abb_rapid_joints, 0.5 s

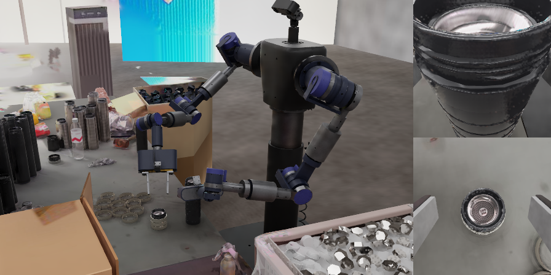R joints 145 -88 -118 -54 49 72 -39, 565 75 149, 16 60 -78, 97 -26 0, 67. L joints 66 99 -102 -82 -58 95 77, 431 113 152, -8 -93 -36, -100 8 0, 88. Camera 939 1675 974, -32 -88 -34, -94 34 0
T_ROB_R: MoveAbsJ [144.6,-87.9,-118.0,-53.8,49.4,71.6,-39.2], vmax, fine, tool0;
T_ROB_R: g_MoveTo 66.9;
T_ROB_L: MoveAbsJ [65.9,99.0,-102.4,-81.9,-57.6,94.8,77.0], vmax, fine, tool0;
T_ROB_L: g_MoveTo 87.6;

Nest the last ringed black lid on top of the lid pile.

T_ROB_L: MoveAbsJ [64.8,93.7,-104.5,-99.6,-67.2,105.6,59.9], vmax, fine, tool0;
T_ROB_L: g_MoveTo 87.1;
